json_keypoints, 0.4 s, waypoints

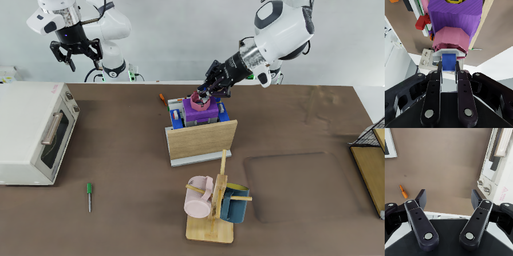R 402 -367 344, 0 0 -100, 12 -99 0, 72. L 489 19 328, 2 -71 -70, 97 17 -15, 22. Camera 1031 -35 884, -58 3 -81, 1 100 2
{"right": {"points": [401.3, -366.6, 463.9, 396.5, -321.0, 343.9, 407.2, -412.1, 343.9]}, "left": {"points": [486.8, 103.8, 412.2, 509.1, 22.3, 324.5, 468.4, 15.1, 330.8]}}

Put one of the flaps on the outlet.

{"right": {"points": [401.3, -366.5, 464.0, 396.4, -320.7, 344.0, 407.2, -412.3, 344.0]}, "left": {"points": [487.5, 105.2, 401.6, 499.2, 21.3, 316.1, 479.6, 17.8, 319.1]}}
